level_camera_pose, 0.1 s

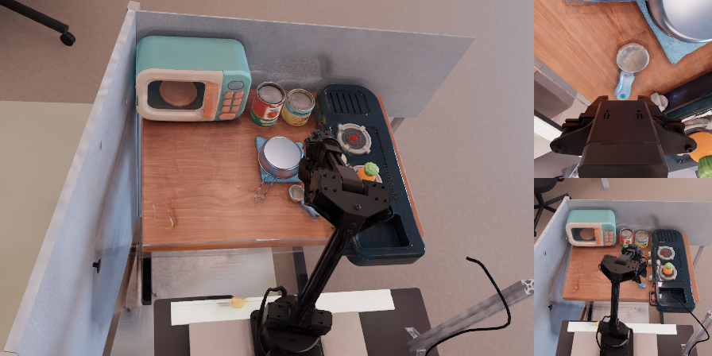R 280 834 500, 22 97 -14, 48 2 88, 35. Camera 890, 18 83 53, 98 -21 0
R570708375522597486548502588035

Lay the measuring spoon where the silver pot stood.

R570712375522597487548501588036
